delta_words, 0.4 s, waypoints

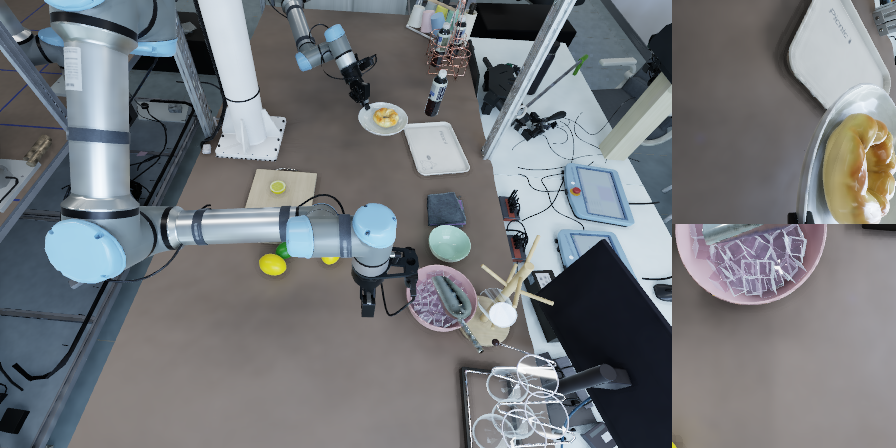R 83 794 340, 3 100 0, -3 0 -100, 88. L 139 897 1211, 45 71 -54, 45 -70 -55, 6. Camera 1017, 1 82 57, 100 -1 0

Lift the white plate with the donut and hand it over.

R right 8 down 4 away 10 tipnear 1 L left 1 up 1 near 2 tipaway 0 close 6
